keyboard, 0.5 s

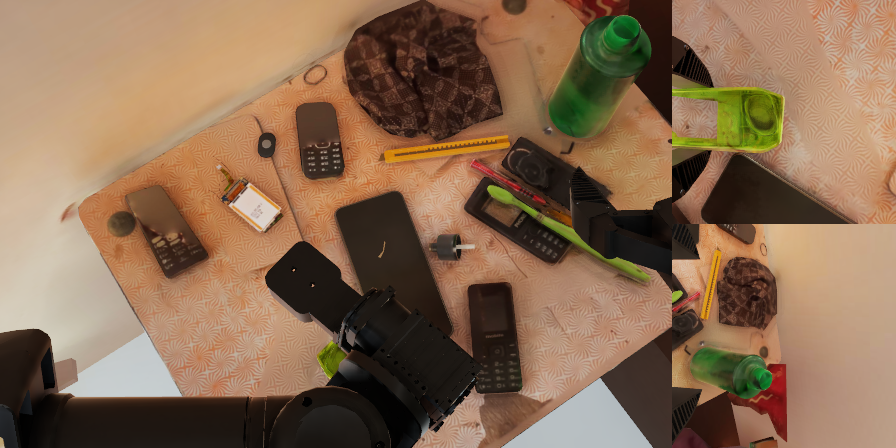R 235 626 272, -26 57 78, 94 -3 34, 94. L 49 812 100, 0 100 0, 68 0 74, 49. Camera 850, 0 95 32, 100 0 0

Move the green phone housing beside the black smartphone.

L> d2 f25 x11
